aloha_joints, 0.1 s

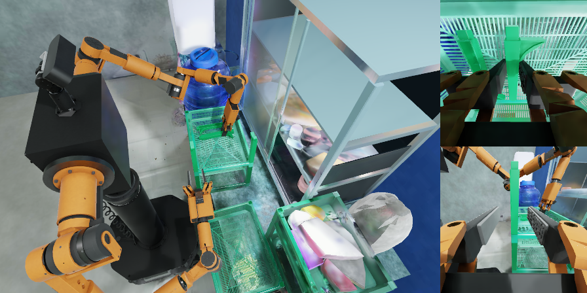R joints 105 -63 -106 -95 116 68 -78, 315 -78 338, 9 100 -1, 100 -9 0, 47. L joints -143 -92 143 -68 -50 112 -48, 509 192 223, -23 2 -97, -9 -100 0, 20. Camera 271 -599 1195, 16 58 -80, 96 -27 0
[-2.491, -1.604, 2.490, -1.182, -0.865, 1.961, -0.837, 0.27, 1.825, -1.093, -1.853, -1.667, 2.016, 1.188, -1.354, 0.64]

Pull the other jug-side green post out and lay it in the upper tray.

[-2.483, -1.606, 2.493, -1.156, -0.853, 1.937, -0.824, 0.49, 1.831, -1.100, -1.845, -1.664, 2.008, 1.199, -1.341, 0.66]
